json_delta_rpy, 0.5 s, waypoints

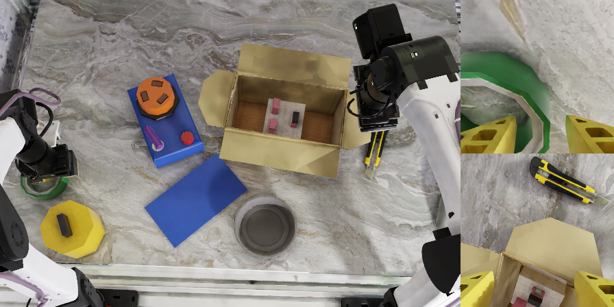R 368 -229 223, 28 -11 -95, -95 -13 -27, 60. L 273 405 31, -3 0 -100, 23 -97 -1, 35. Camera -3 -5 935, 35 3 -94, 4 -100 -2

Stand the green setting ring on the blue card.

{"right": {"position": {"x": 0.6, "y": 0.1, "z": 1.1}, "rotation": {"roll": -0.3, "pitch": 0.3, "yaw": 0.3}}, "left": {"position": {"x": 2.9, "y": 1.0, "z": -7.1}, "rotation": {"roll": 0.4, "pitch": -1.5, "yaw": 0.1}, "grip": 0.39}}
